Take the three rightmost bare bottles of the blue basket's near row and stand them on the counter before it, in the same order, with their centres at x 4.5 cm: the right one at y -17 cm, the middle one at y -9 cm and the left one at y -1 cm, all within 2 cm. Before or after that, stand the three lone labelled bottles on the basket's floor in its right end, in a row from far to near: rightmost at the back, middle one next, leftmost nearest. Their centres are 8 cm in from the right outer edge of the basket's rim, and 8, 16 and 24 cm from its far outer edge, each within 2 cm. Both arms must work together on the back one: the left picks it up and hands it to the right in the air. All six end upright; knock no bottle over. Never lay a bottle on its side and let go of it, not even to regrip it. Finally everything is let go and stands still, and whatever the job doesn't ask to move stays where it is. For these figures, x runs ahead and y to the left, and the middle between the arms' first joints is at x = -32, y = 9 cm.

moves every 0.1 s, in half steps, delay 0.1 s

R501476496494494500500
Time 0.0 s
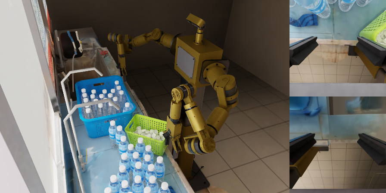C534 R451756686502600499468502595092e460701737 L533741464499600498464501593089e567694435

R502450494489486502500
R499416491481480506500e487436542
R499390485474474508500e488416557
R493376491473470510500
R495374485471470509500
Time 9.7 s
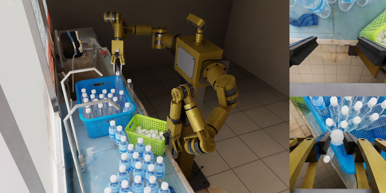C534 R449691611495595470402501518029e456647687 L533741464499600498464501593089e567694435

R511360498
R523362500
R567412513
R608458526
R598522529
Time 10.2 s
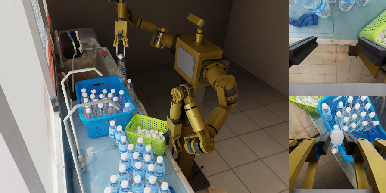C534 R460665614495595470402501519029e465628683 L533741464499600498464501593089e567694435

R586564526
R545604516e458572523
R509628503e455584537
R493638508
R494640504
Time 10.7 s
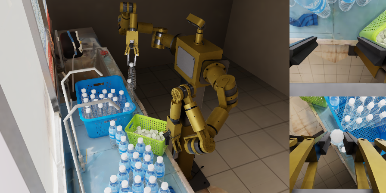C534 R474691617494595469402500517029e456646687 L533741464499600498464501593089e567694435

R496640505
R498640506
R498620506
R500600506
R501568504
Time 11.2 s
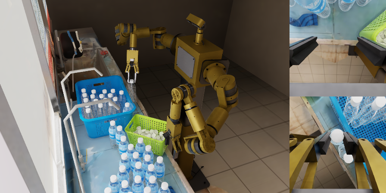C534 R474721617495595469402500517029e452667693 L533741464499600498464501593089e567694435

R501546504
R499522502
R501506503
hold
hold
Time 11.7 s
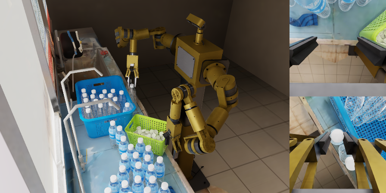C534 R473728617495595469402500518030e451673696 L533741464499600498464501593089e567694434

R500500500500500500519 L495480509506506506500
R498500499500500500519 L488460517512514513500
R500500500500500500515 L477430528519522524500e530458468
R500498500 L471408539527528531500e541452462
R500480500 L466398530528530533500
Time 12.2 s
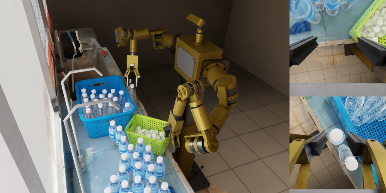C534 R473728617495595469402500517047e451672695 L530730470487598512480485597089e569690431

R500464500 L461398537528532533500
R488446481 L430428535516536527500
R475434463 L400458526503542522500e455484520
R458460438 L388490524492544516500e442482530
R446490419 L384512510483538513500
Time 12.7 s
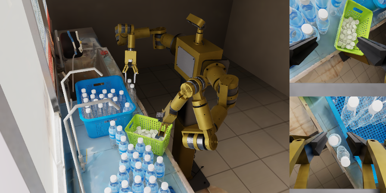C534 R469718612495595469402500517047e452666691 L511712477472590533522472593089e566684432

R447502422 L380518515481538510492
R450502425 L379518516481540510492
R465502443 L384516516481538510490
R478502460 L387516513482536508494
R488498479 L413512511487526506494
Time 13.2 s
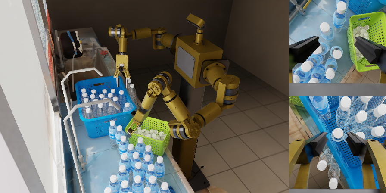C534 R456718594495595469402500518047e456663680 L478717479473592527559493581081e549679444

R499498496 L439508510492518506500
L470504506497510503500
L494500504
hold
hold
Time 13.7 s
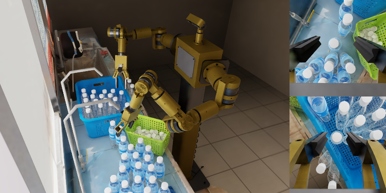C534 R455717593495595469402500518047e456663678 L467718481473593526568499574078e542675450

R500522500
R500544500
R501550504
R501546504
R501528503501500498467
R501512503501500498467
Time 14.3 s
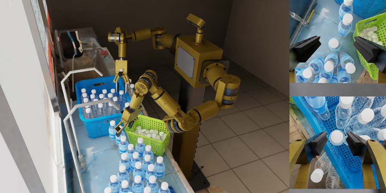C534 R455727593495595469402500517041e456668680 L467718481473593526568499574078e542675450

R500502500500500500479
R500500500500500500487
R500502500500500500487
R500502500500500500487
R498478499 L500504494
R499454497 L500508487
R498414495 L502516484
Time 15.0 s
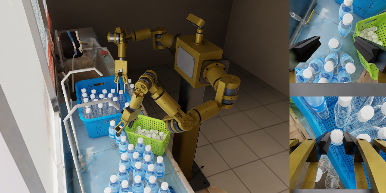C534 R455724593495595470402501518027e457664679 L467719480473593526568499573078e543676450

R500384494 L502524482
R500368494 L503536486
R500362494 L503544492
R500362494 L503548497
R502360494 L503548499
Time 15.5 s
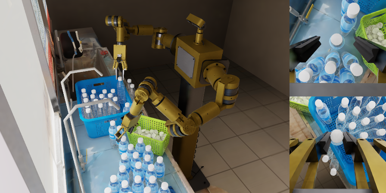C534 R454692593496595470402501517027e463643673 L467728478473593526568499574078e546681448

R513366498 L503548499
R527368501 L503546499
R570416512 L503542499
R610462520 L503536499
R600522523 L503528499
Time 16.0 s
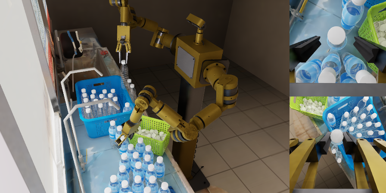C534 R469667596495595470402501519027e473627670 L467738478473593526568499574078e548687447

R587558523 L503524499
R548600513 L502518501498500499495
R512626502 L502516501498500499505
R499636504 L500510500500500500490
R499636504 L501506498501500498466
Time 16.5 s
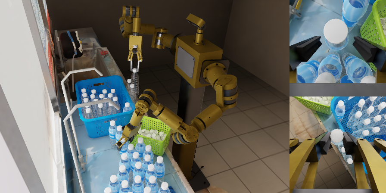C534 R480689598494595469402500518028e464644670 L468742478473593526568500574075e549690447

R499634504 L501504498500500500469
R499634504 L500500500500500500482
R499614504 L502500501500500500486
R500594506e496576511 L500500500500500500486
R501564504e500556506 L500502500500500500487
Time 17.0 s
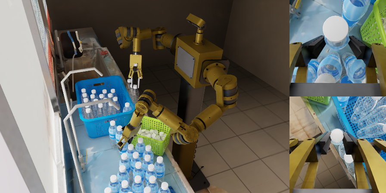C534 R480721599495595469402500517028e458667675 L468743478473593526568499574056e550690447

R504544501
R500520500
R500506500
hold
hold
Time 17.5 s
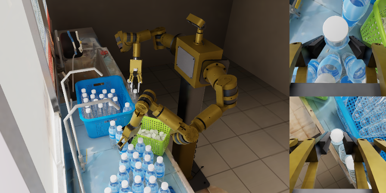C534 R480728599495595469402501518028e458674676 L468743478473593526568499574056e549690447

R500500500500500500521 L500476500
R500500500500500500521 L500452500
R500498500500500500516 L496412501
L496384501
R500488500 L493366502501506503490
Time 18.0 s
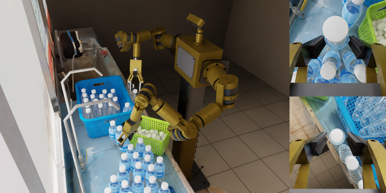C534 R480728599495595469402501518047e458674676 L469731476474593525567499574056e546682448

R500476500 L492360504501512503490
R499456497 L490354503501512504490
R499440497 L492354506499510504490
R496426492494494500500 L494362528499512502490
R492418487489490500500 L496366554501514503490
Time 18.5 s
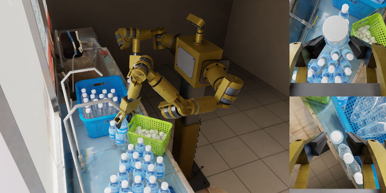C534 R480718598496595469401501516047e458668675 L468697477477593527574499567056e539655457

R483420481484486498500 L497406592501512503490
R479420476480482497500 L498446625499512502490
R475424476480480497500 L501482634497514501490
R477424475477478498500 L502498637499512502490
R477424475476480496500 L501504634499514502490
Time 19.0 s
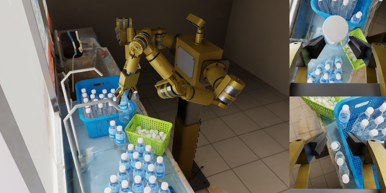C534 R476695591506587452400504495047e456661680 L468680508479593530581499558056e534639475

R476424477478480496500 L501506634500514500490
R476424477478480496500 L502504637500512500490
R477424475476478496500 L504504637497512501490
R477424475479478494500 L504504637497514501490
R477424475479480494500e505482487 L506504638500512500490
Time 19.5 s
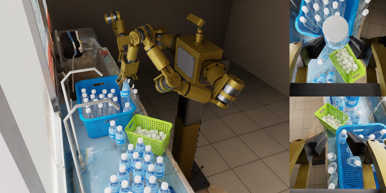C534 R470677585519576438403503474047e454658683 L468682540482593532587500550056e530640491

R480430478480482495500 L506504632500510500490
R487440478482484496500 L506504627498512499490
R491454484489488496500 L505502599498510499490
R494468492492492497500 L506500572
R499482496496496499500 L504498536
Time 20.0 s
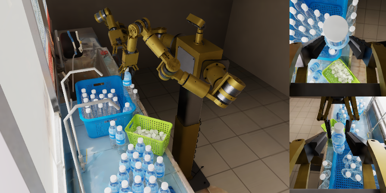C534 R465662580531565431409501459047e456653681 L469683570486593534591499542056e532634515

R501496498 L504498512
hold
hold
hold
R509516486
R518532473
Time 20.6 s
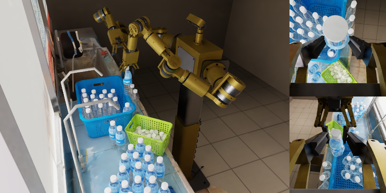C534 R466661579532564430409500458047e456652680 L470683573486593534591499542056e534632520

R520538469500500500495
R517534470500500500495
R510522483500498500468
R506508494500498500471
R503502499500500500483
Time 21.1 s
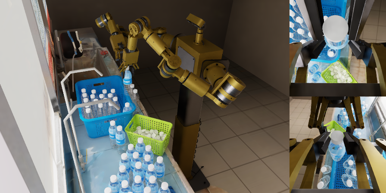C534 R470667573532564430409500458029e457658677 L469683573486593534591499542056e534632520

R501502498500500500486
R500502500500500500486
R500500500500500500486
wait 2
L500500500500500500521
L500500500500500500521
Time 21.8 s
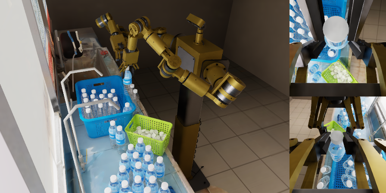C534 R470667572532564430409500458029e457658677 L469683573485593534591499542057e534632519

L500498500500502500517
L501500498500502500506
R491496520 L510496478e483516447
R481494542 L520494456
R460496571500504500490 L520500414501494503500
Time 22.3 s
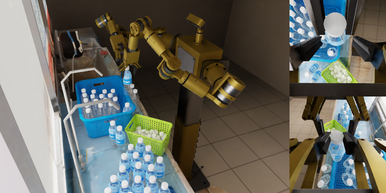C534 R469668575533564431409500457029e456659679 L471681571485593534591499542073e533634513

R444496592500506500490 L524504390503488503500
R427496597500512500490 L502530382506470508500
R420498594500518500490 L479552386508454513500
R417500596500520500490 L473564391508450513500
R415502595500518500490 L474564395507448511500
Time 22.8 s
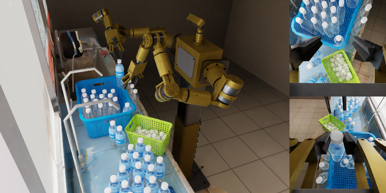C534 R451667601525564428406500467029e450660699 L472690542466589530572503570073e529655479

R414502597500518500490 L474564400507448511500
R417500596501520498490 L474566401508448513500
R417500596500520500490 L474566401506448513500
R417500596500520500490 L476568400507448511500e536568447
R423512591500518500490 L475566402507450511500e538566454
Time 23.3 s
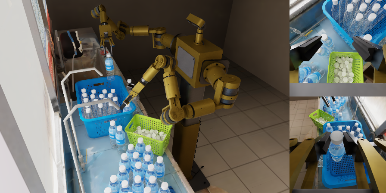C534 R430668626513565425401500483029e449662717 L464705517444581514527502596073e535676462

R429524585498518499490 L476566400505450510500
R455540556501512498490e503534539 L484554424504462506500
R478552526e503542522 L490542445503476503500
R494532506 L494522470501488503500
R498514506 L500510489
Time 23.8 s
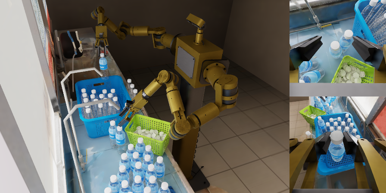C534 R419675638507564424400501491029e450666727 L460716500436577499497499600073e541687456

hold
hold
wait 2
R500520500 L499510497499500491500
R500540500 L501522498499500485500
R499578502500502500490 L502536501501500475500
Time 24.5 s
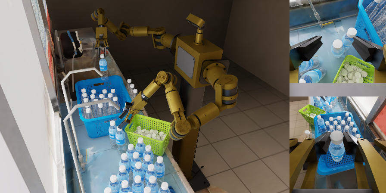C534 R419678638507564424400500491029e451669729 L460719498439580498496500600073e541687456

R499604502 L503552499502500465500
R501624509501500496490 L500562500503498473500
R502626507 L500572500501498485500
R502628507 L503572499501500492500
R504626508 L503564499
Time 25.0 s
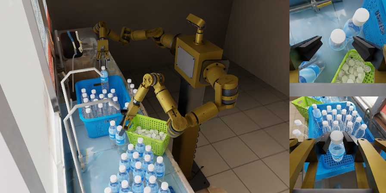C534 R419704637507562422400500491028e456686739 L461734499458591499496499600073e539686460

R504608506 L503548499
R504588506501502496490 L503536499
R503560503 L503520499498500499469
R505544504e511528500 L503510499498500499469
R502520501e506518496 L500502500500500500477
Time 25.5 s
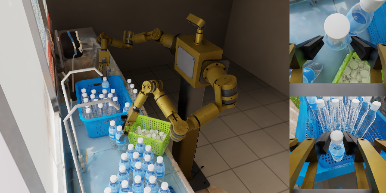C534 R419727639506563423400501493028e462697745 L461743499458591499496499600057e541692460

R503506499 L500500500500500500486
L500500500500500500487
L501502498500500500487
hold
R500502500500498500520 L500478500
R500500500500500500520 L500454500
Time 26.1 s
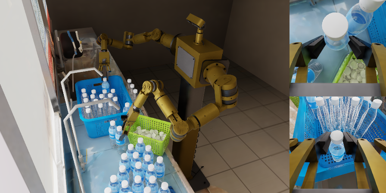C534 R419727638507563422400501492030e462698745 L461743498459591499496500600056e540691460

R501498498500500500516 L497416501
L495386502
R500474500 L490368503501516503490
R500450500 L492362504501528503490
R508418484499498502500 L494358500501528504490
